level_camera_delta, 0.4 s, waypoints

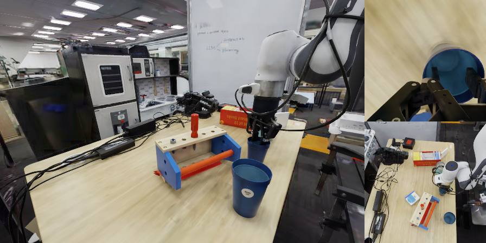R 274 261 493, 0 100 0, 22 0 -98, 40. Camera 342, -1 34 94, 100 1 0

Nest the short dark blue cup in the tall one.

R498502502500501499541
